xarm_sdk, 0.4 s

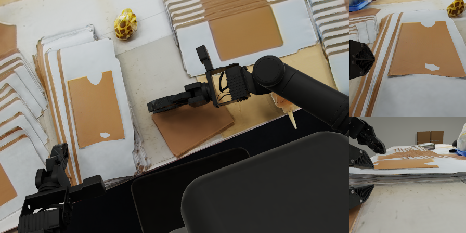R 318 83 40, 3 95 -31, -2 -30 -95, 29. L 272 358 65, 71 -2 -71, -71 3 -71, 0. Camera 153 66 871, 15 -4 -99, -26 -97 0
right.set_servo_cartesian([317.8, 83.4, 40.0, -107.8, 0.5, -1.9])
right.set_gripper_position(229)
left.set_servo_cartesian([271.6, 357.8, 65.4, -135.0, 0.1, -92.1])
left.set_gripper_position(0)

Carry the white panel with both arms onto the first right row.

right.set_servo_cartesian([293.0, 82.1, 51.8, -107.8, -0.1, -0.2])
right.set_gripper_position(236)
left.set_servo_cartesian([272.2, 358.9, 65.7, -135.0, 0.4, -92.2])
